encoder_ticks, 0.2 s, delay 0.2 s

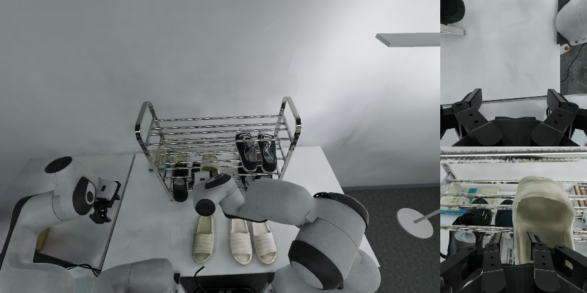R joints 11 -2 34 -136 -85 156 70, 438 105 272, 74 15 -65, 13 -99 -7, 32. L joints 10 -53 18 -151 13 99 67, 244 452 368, 1 -3 -100, -100 6 -1, 85. Camera -81 -4 1135, 65 1 -76, -1 -100 -2
2173,2021,2436,499,1078,3821,2842,32,2158,1445,2252,330,2192,3173,2810,85

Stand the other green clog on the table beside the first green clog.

2143,2087,2414,557,1342,3878,2512,32,2158,1445,2252,330,2192,3173,2810,85
